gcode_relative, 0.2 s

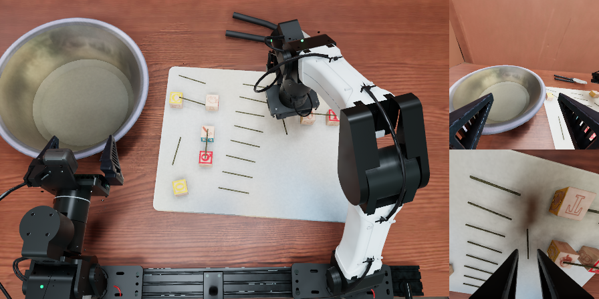R 365 -156 44, -1 0 -100, 19 -98 0, 27. L 243 241 189, 100 -4 -9, -3 -100 8, 100. Camera 16 -7 856, 31 -1 -95, -1 -100 1

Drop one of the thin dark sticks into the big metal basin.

T1 G91 G1 X0.8 Y-0.2 Z-8.3 A0.0 B0.0 C0.0 S27.0
